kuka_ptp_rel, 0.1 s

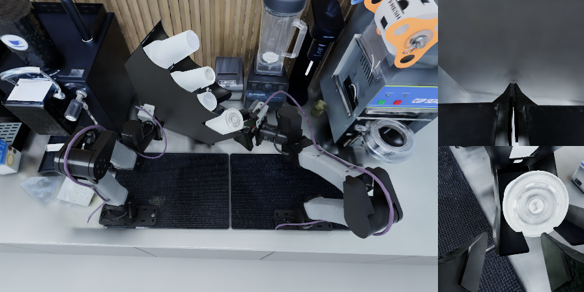R joints 24 69 31 17 -35 -12, 279 -85 154, 46 84 -30, 87 -49 0, 71. L joints -8 92 15 65 9 -1, 362 234 71, 93 -28 -22, -28 -96 5, 0. Camera -200 -10 892, 49 1 -87, 3 -100 1

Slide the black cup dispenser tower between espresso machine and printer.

R: PTP_REL {A1 -0.01, A2 -0.01, A3 -0.05, A4 0.05, A5 -0.01, A6 -0.01}
R: GRIP(70.0)
L: PTP_REL {A1 -0.01, A2 -0.05, A3 0.00, A4 -0.10, A5 -0.04, A6 0.00}
